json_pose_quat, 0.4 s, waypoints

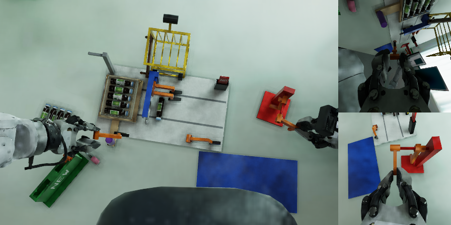R 365 -345 101, 24 80 -55, 94 -34 -8, 7. L 335 193 169, 18 -63 -76, 93 -15 34, 22. Camera 183 5 1028, 24 0 -97, 0 -100 0
{"right": {"position": [0.365, -0.345, 0.101], "rotation": [0.301, -0.732, -0.488, -0.367], "gripper": 0.007}, "left": {"position": [0.335, 0.193, 0.169], "rotation": [0.323, 0.749, 0.565, -0.126], "gripper": 0.022}}

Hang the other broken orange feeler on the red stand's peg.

{"right": {"position": [0.371, -0.347, 0.100], "rotation": [0.300, -0.733, -0.488, -0.367], "gripper": 0.000}, "left": {"rotation": [0.323, 0.748, 0.565, -0.126], "gripper": 0.009}}
